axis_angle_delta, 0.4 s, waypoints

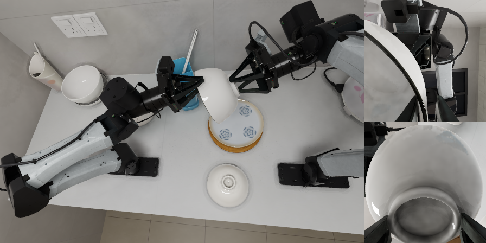R 186 -61 281, -24 91 -35, 9 -34 -94, 64. L 160 37 327, 29 -95 14, -3 13 99, 17. Camera -114 -9 727, 39 18 -90, 8 -98 -16

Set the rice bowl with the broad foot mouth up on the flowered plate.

right position: 0.1 0.0 0.3; rotation: 0.77 -0.60 0.21 0.5; gripper: 2.4
left position: 0.0 -0.1 -0.2; rotation: 0.68 0.52 -0.52 0.5; gripper: 0.0
